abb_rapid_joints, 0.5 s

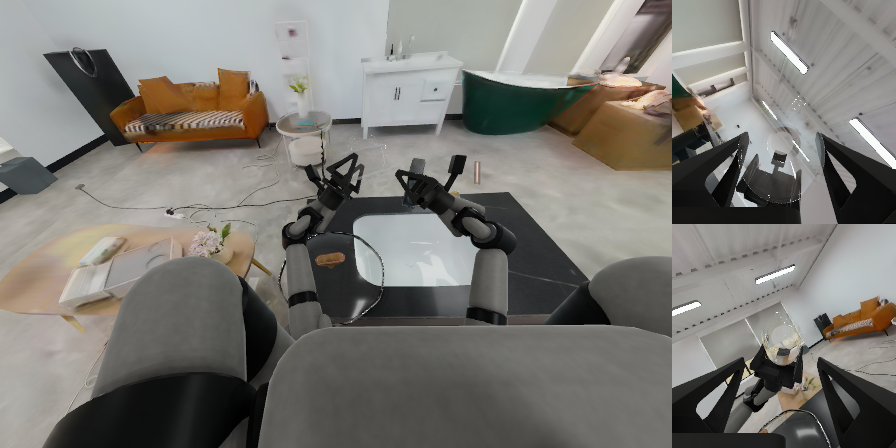R joints 17 -4 15 -130 35 48 -63, 522 -81 252, 46 79 40, 83 -23 -50, 88. L joints 12 -11 7 -111 65 53 -44, 561 24 263, 47 -62 63, -63 27 73, 81. Torso joints 589. Base. Camera 63 62 554, 70 4 -72, 1 -100 -5
T_ROB_R: MoveAbsJ [17.3,-4.0,14.8,-129.9,34.7,47.8,-63.4], vmax, fine, tool0;
T_ROB_R: g_MoveTo 88.3;
T_ROB_L: MoveAbsJ [12.0,-11.2,6.6,-110.6,65.4,53.4,-44.1], vmax, fine, tool0;
T_ROB_L: g_MoveTo 80.6;
Set_torso [588.8];
Set_base [0.0,0.0,0.0];

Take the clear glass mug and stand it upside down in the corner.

T_ROB_R: MoveAbsJ [14.8,-7.5,9.0,-127.9,32.7,47.6,-58.9], vmax, fine, tool0;
T_ROB_R: g_MoveTo 89.9;
T_ROB_L: g_MoveTo 39.2;
